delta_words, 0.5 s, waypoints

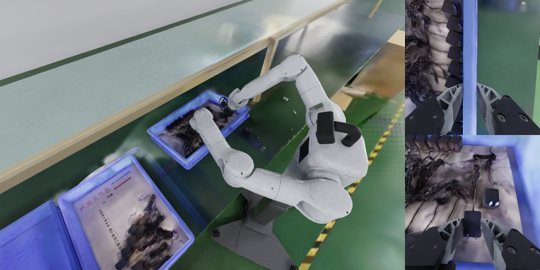R 153 907 844, -25 94 22, 69 1 73, 32. L 28 864 592, 16 98 9, 71 -5 -70, 23. Camera 999, 0 79 61, 100 1 0

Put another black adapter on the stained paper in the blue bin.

R right 1 down 15 near 2 tipaway 0 open 17 L left 1 tipaway 0 close 23
